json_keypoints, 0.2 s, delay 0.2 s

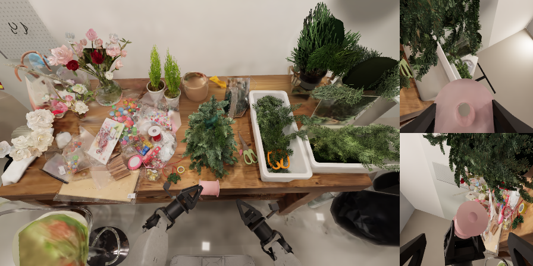R 340 -84 178, 75 63 19, 30 -7 -95, 86. L 395 68 190, 61 -77 20, -44 -12 89, 53. Base. Head 0 57. Camera 159 58 949, 54 1 -84, 0 -100 -1
{"right": {"points": [249.4, -158.7, 155.3, 324.0, -79.8, 228.8, 356.0, -87.3, 128.1]}, "left": {"points": [322.0, 160.0, 165.7, 379.2, 63.6, 221.8, 411.4, 72.6, 157.4]}, "base": [0.0, 0.0, 0.000], "head": [0.000, 1.003]}

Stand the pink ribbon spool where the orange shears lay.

{"right": {"points": [246.3, -151.4, 144.8, 320.0, -76.5, 223.3, 352.9, -78.2, 122.5]}, "left": {"points": [309.5, 117.9, 150.0, 373.1, 27.6, 199.6, 387.8, 28.0, 171.1]}, "base": [-0.1, 0.0, 0.000]}
